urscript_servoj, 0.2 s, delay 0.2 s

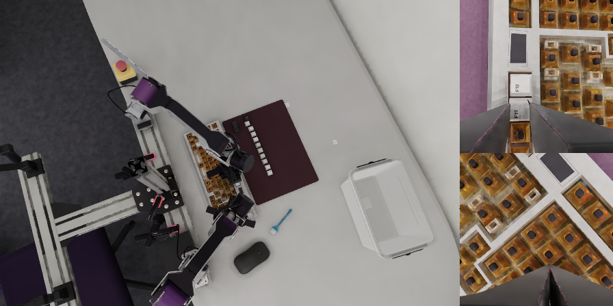R joints 31 78 27 -23 -5 -18, 188 -161 34, 17 21 -96, 77 -64 0, 0. L joints -52 113 68 -26 8 39, 241 -50 49, 10 -34 -93, -99 -1 -11, 14. Camera 149 -227 1201, 9 22 -97, 93 -36 0
servoj([0.5422, 1.3662, 0.4765, -0.4060, -0.0875, -0.3152]) # right
rq_move(255) # right
servoj([-0.9010, 1.9758, 1.1942, -0.4577, 0.1405, 0.6726]) # left
rq_move(215) # left

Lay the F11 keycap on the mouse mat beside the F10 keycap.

servoj([-0.8770, 1.9894, 1.3039, -0.5724, 0.1614, 0.6940]) # left
rq_move(255) # left
